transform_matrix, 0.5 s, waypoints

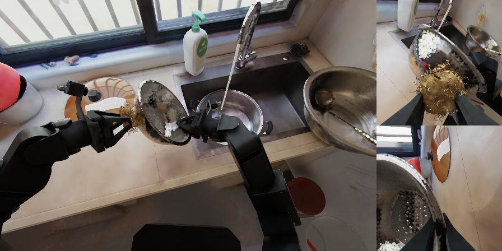R 512 14 328, 26 92 -30, -9 -28 -95, 10. L 446 133 458, 59 -67 -45, -51 -74 43, 37. Camera 247 -35 811, 47 4 -88, 4 -100 -2
right matrix: 0.960 -0.094 0.264 0.512 -0.280 -0.283 0.917 0.014 -0.011 -0.954 -0.298 0.328; gripper: 0.010
left matrix: 0.627 -0.513 0.587 0.446 0.023 -0.741 -0.671 0.133 0.779 0.434 -0.453 0.458; gripper: 0.037

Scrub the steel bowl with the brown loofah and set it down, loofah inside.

right matrix: 0.960 -0.096 0.261 0.512 -0.278 -0.281 0.919 0.014 -0.015 -0.955 -0.296 0.326; gripper: 0.000
left matrix: 0.674 -0.535 0.510 0.452 -0.019 -0.702 -0.712 0.131 0.739 0.470 -0.483 0.456; gripper: 0.020
